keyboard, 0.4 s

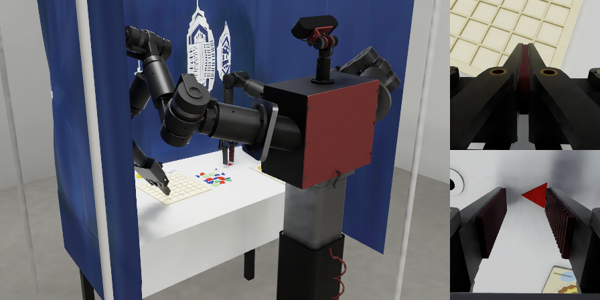R 15 822 2123, 0 100 -1, 62 0 78, 35. L -221 810 1763, 30 77 56, 87 1 -48, 0. Camera 850, 0 34 94, 100 0 0

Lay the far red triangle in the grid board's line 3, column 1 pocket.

R> a1 f10 w10 e2 L> a9 f8 w6
